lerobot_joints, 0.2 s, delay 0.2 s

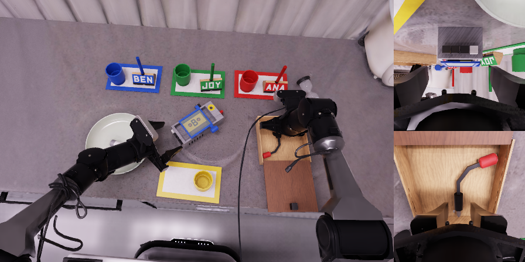R joints 3 115 -95 2 65 -2, 437 -273 48, 17 1 -99, -6 100 1, 36. L joints -17 100 -53 82 -30 -62, 386 63 79, 53 -68 -51, 78 62 -1, 85. Camera 152 -26 762, 35 1 -94, 5 -100 1
{"right_j1.pos": 3.1, "right_j2.pos": 114.8, "right_j3.pos": -94.8, "right_j4.pos": 2.3, "right_j5.pos": 65.2, "right_j6.pos": -1.6, "right_grip.pos": 42, "left_j1.pos": -17.3, "left_j2.pos": 99.5, "left_j3.pos": -52.6, "left_j4.pos": 81.6, "left_j5.pos": -30.1, "left_j6.pos": -61.6, "left_grip.pos": 99}

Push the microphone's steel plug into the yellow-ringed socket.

{"right_j1.pos": 3.2, "right_j2.pos": 117.0, "right_j3.pos": -91.7, "right_j4.pos": 2.1, "right_j5.pos": 59.3, "right_j6.pos": -1.2, "right_grip.pos": 42, "left_j1.pos": -17.3, "left_j2.pos": 99.5, "left_j3.pos": -52.6, "left_j4.pos": 81.6, "left_j5.pos": -30.1, "left_j6.pos": -61.6, "left_grip.pos": 100}
